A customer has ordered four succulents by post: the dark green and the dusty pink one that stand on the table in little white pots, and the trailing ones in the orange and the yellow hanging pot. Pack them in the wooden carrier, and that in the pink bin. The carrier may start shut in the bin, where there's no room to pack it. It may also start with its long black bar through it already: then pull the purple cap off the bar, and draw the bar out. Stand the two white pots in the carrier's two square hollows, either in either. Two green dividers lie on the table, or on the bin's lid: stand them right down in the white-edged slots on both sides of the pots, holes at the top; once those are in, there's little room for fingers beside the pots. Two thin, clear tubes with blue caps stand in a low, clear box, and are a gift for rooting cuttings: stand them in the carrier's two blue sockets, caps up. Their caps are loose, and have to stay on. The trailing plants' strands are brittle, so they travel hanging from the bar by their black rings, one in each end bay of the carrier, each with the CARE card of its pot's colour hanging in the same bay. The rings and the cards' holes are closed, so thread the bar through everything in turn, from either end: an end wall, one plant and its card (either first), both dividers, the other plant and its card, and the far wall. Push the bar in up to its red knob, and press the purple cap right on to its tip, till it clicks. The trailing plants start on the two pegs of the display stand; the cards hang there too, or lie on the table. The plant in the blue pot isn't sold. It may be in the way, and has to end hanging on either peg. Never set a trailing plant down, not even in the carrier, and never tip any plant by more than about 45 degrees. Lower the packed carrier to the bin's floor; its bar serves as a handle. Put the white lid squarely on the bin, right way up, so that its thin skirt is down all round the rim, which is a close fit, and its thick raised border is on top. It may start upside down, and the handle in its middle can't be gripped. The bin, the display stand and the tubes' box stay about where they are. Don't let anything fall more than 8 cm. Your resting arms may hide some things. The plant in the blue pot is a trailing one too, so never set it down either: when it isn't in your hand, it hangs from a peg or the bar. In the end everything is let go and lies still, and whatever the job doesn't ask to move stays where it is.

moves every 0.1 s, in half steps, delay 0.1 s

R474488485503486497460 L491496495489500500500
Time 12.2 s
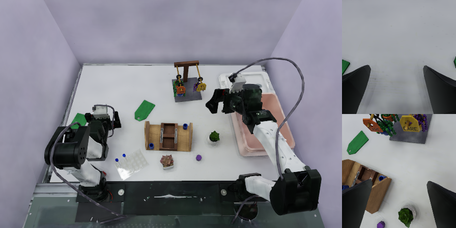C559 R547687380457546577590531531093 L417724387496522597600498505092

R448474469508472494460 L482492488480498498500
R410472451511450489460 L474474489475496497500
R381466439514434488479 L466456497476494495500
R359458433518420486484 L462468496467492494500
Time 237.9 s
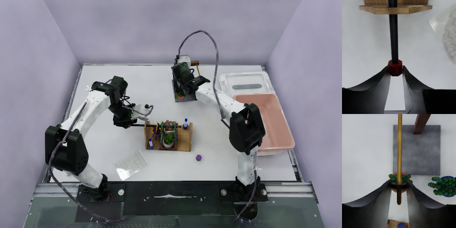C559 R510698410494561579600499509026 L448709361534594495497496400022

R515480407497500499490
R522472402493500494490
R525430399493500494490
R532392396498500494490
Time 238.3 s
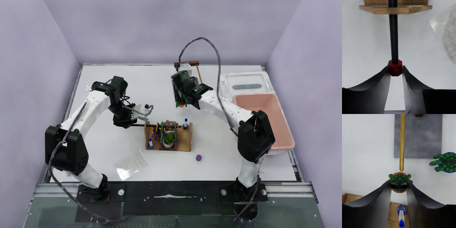C559 R511697397493563577599498510026 L448709361534594495497496400022

R535364386
R533346382504500500490
R530356368507498501490
R531380355505498502490
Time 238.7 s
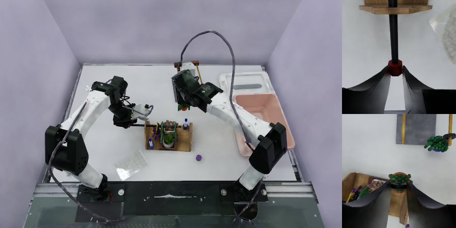C559 R512678382491563577599498513026 L448709361534594495497496400022

R523426341504492498490
R512458337502486499490
R501484346504460498490
R495506357501438497490
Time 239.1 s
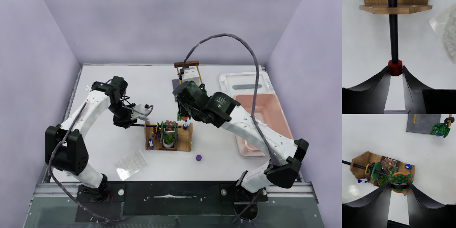C559 R511664358481561577597501523026 L448709361534594495497496400022

R499518394503418497490
R491518421506400498490
R485518448507394501490
R478520462510390504490
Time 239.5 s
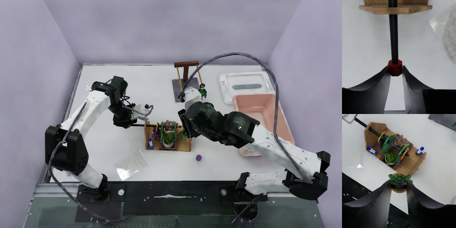C559 R513668341454562563581499559026 L448709361534594495497496400022

R473528472511392506490
R470538474512394508490
R468554481510402509490
R465566484508408510490
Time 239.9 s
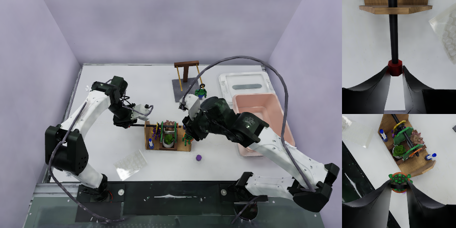C559 R513674340436563543555499583026 L448709361534594495497496400022

R465574489508416510490
R465580493508424510490
R471576497506438510490
R477566501506450510490
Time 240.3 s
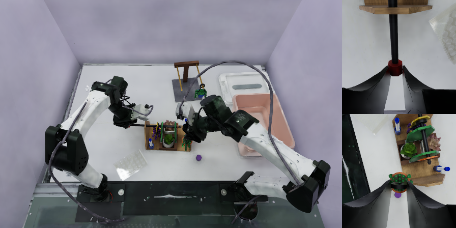C559 R511686341426565519526501597026 L448709361534594495497496400022

R478536500507464512490
R481516497507474512490
R484502492505480513490
R489500489503484512490
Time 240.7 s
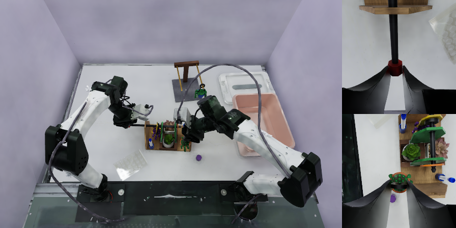C559 R509693342424564510513499599026 L448709361534594495497496400022

R491502489502488510490
R494504490499490509490
R494502490500492506490
R495496493500494506490
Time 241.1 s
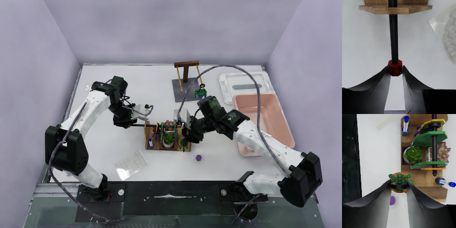C559 R508694341422562507509500600026 L448709361534594495497496400022

R497494497502496504490
R499496498
hold
hold
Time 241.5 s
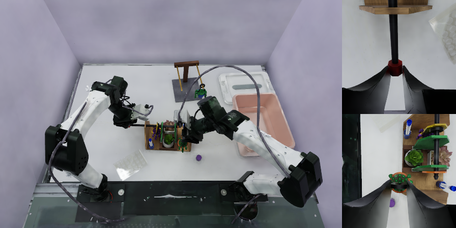C559 R507693341421560506507499600026 L448709361534594495497496400022

hold
hold
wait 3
R502516516501500502490
R500532532503500501490
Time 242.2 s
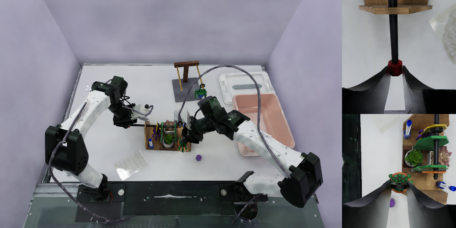C559 R508693341420560506507499600026 L448709361534594495497496400022

R501540545
R497544549
R491528551
R488512550504494505490
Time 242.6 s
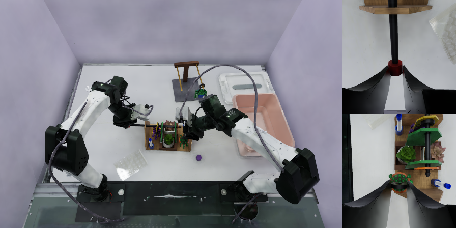C559 R509698347421561508509499600026 L448709361534594495497496400022

R489502546504494505490
R488492544504494505490
R489488546504496505490
R490492543
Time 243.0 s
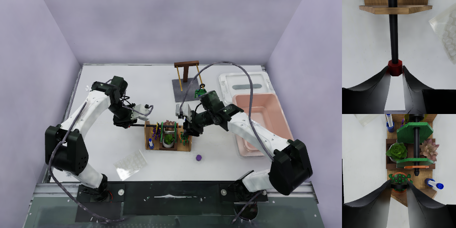C559 R510700354421561508509499600026 L448709361534594495497496400022

R489500541502496504490
R488504538504494505490
R486502528504494505490
R486504519504494505490
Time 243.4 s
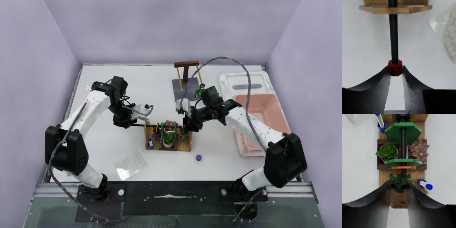C559 R510702359421561508509498600026 L448709361534594495497496400022

R488504512502496504490
R489508509
R492514506
R494520502
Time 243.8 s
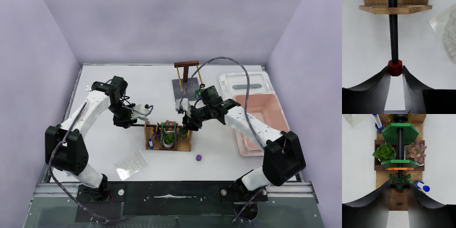C559 R509702360420560509508497600026 L448709361534594495497496400022

R496524500496498500490
R497524497494498500490
R496518500496498500490
R496516500
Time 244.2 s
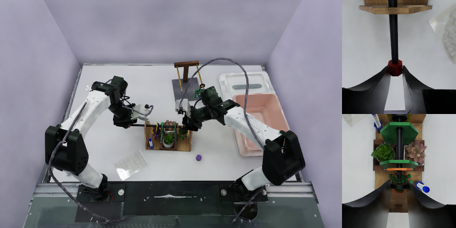C559 R509703360420560509508497600026 L448709361534594495497496400022

R497514499
R497514497
R497516497494498500490
R497514497
R497510499
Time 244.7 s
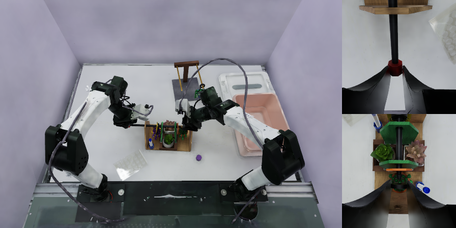C559 R509705360420560507508498600026 L448709361534594495497496400022

hold
hold
hold
hold
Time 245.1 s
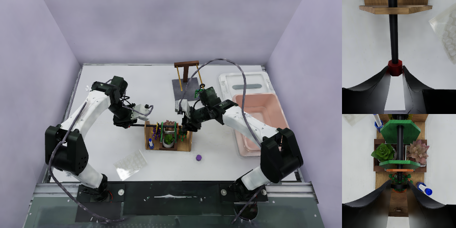C559 R509705360420560506508499600026 L448709361534594495497496400022

hold
L506500498500498500490
L512500497
L516500498
L516500496498496501490
L516500498
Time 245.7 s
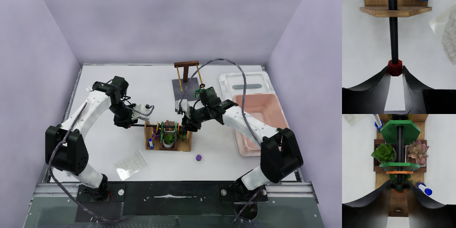C559 R509705360420560506508499600026 L449709361533594495497495400022

L516500498
L517500499
L520500500
L522500502
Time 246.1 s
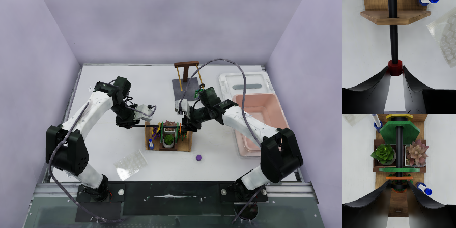C559 R509705360420560506508499600026 L451709360533594494498495400022

L522500502
L523500503
L524500505
L522500506
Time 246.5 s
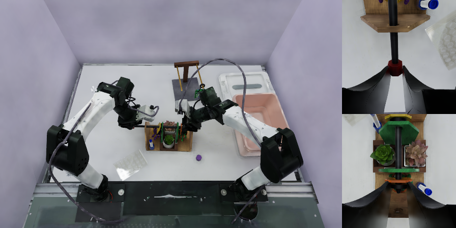C559 R509705360420560506508499600026 L453709360533594494499494400022

L525500507
L525498507
L523498508
L523496508
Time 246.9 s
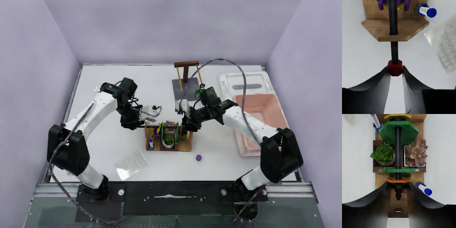C559 R509705360420560506508499600026 L456710359533594494499494400022

L523496508
L523496508502502499490
L525496507
L525496509
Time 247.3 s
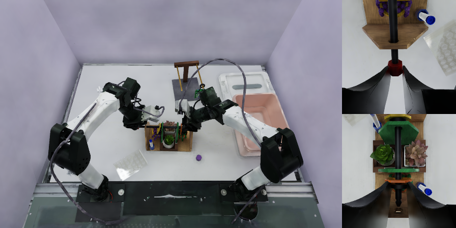C559 R509706360420560506508499600026 L458710359533594494499494400022

L527496508
L523496508
L516496508
L512496508
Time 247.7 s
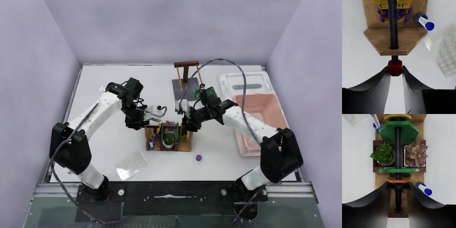C559 R509705360420560506507500600026 L460710359533594494499494400022

L510496509
L510496509
L510496509
L509496507
L504496505
L502496504
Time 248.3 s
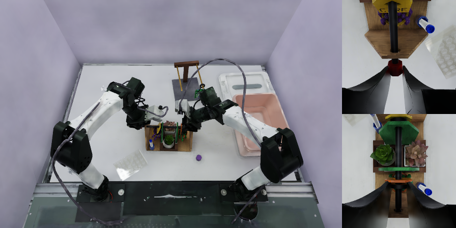C559 R509705360420560506507500600026 L461710360533594494498494400022

L502496504
L502496504
L502496504
L502496504
L502498504
L502498504
L502498504
L502498504
L502498504
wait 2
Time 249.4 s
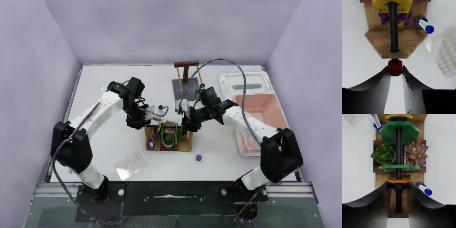C559 R509705360420560506507499600026 L461709360533594494498494400022

hold
hold
R500498500502500499516
R500500500502500499516
R500500500502500499515
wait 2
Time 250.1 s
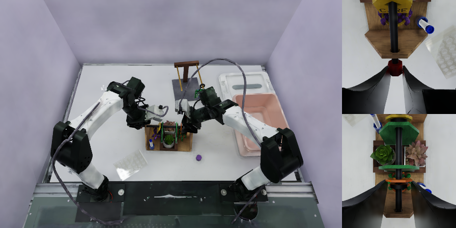C559 R509705360420559506507499600040 L461709360533594494498494400022

hold
hold
hold
hold
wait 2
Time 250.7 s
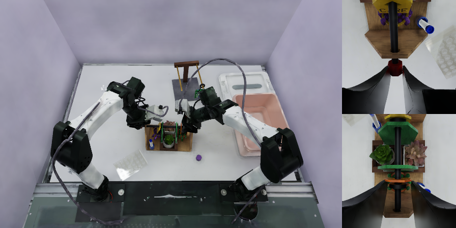C559 R509705360420560507508498600040 L461709360533594494498495400022

R503468492 L508500499
R506438489 L516500498
R507424486 L523502497
R506424484 L526502494
R513452473494498492500 L517502495
R516474465489498483500 L510502494
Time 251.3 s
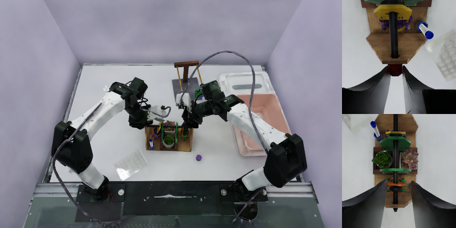C559 R508693361419557510508494599040 L464709360533594495497496400022

R527494461486496467500 L504502494
R532506456485494454500 L502502495
R548508450489492437500 L502502495
R561514442490492424500 L502502495
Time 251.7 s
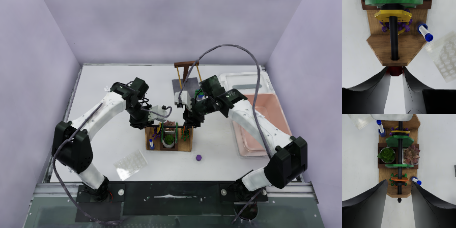C559 R510686358427567509505492600040 L465709360533594496498496400022

R574516433495488409500 L502502495
R583510429502484400500 L502502495
R579518430505484398500 L500502496
R575524436507486397500 L500502496
